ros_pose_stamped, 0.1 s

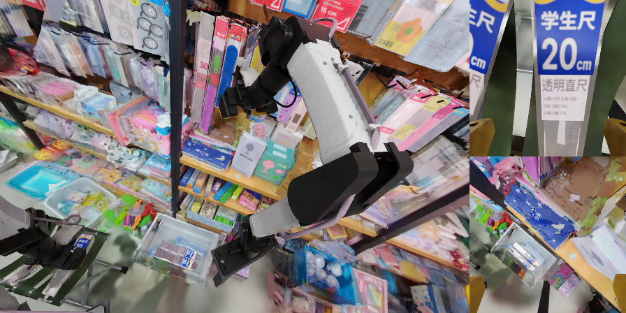R 279 -273 307, 47 1 -88, -1 -100 -1, 94. L 264 294 -220, 2 1 -100, -51 -86 -1, 81. Camera -73 3 563, 54 -47 -69, -45 -86 23
right_pose: {position: {x: 0.2791, y: -0.2731, z: 0.3073}, orientation: {x: -0.970, y: 0.006, z: -0.243, w: 0.006}}
right_gripper: {position: 0.0940}
left_pose: {position: {x: 0.2641, y: 0.2937, z: -0.2203}, orientation: {x: -0.964, y: 0.266, z: -0.008, w: 0.005}}
left_gripper: {position: 0.0806}

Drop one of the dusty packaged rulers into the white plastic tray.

right_pose: {position: {x: 0.2791, y: -0.2731, z: 0.3074}, orientation: {x: -0.970, y: 0.006, z: -0.243, w: 0.006}}
left_pose: {position: {x: 0.2500, y: 0.2902, z: -0.2387}, orientation: {x: -0.963, y: 0.270, z: 0.009, w: -0.005}}
left_gripper: {position: 0.0799}
